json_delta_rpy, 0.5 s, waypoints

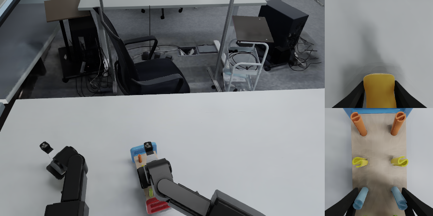R 466 -26 100, 37 9 -92, 26 -97 1, 60. L 548 336 36, 28 40 -88, 81 -58 0, 40. Camera 38 -31 910, 69 -4 -73, -5 -100 1

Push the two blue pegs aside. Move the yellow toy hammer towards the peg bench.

{"right": {"position": {"x": 4.8, "y": -0.8, "z": 7.5}, "rotation": {"roll": 0.8, "pitch": -0.9, "yaw": 14.8}, "grip": 0.19}, "left": {"position": {"x": 5.0, "y": -39.2, "z": 3.7}, "rotation": {"roll": 0.8, "pitch": -0.7, "yaw": -20.3}, "grip": 0.00}}
